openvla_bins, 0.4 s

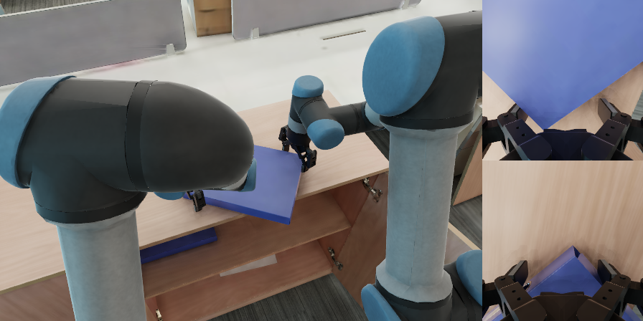R 169 0 1097, 0 65 76, 55 63 -54, 85. L -146 108 1009, 0 65 76, 56 63 -54, 85. Camera 1263, 0 -65 -76

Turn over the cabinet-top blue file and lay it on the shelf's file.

123 122 133 127 116 112 255 135 140 117 128 114 113 255
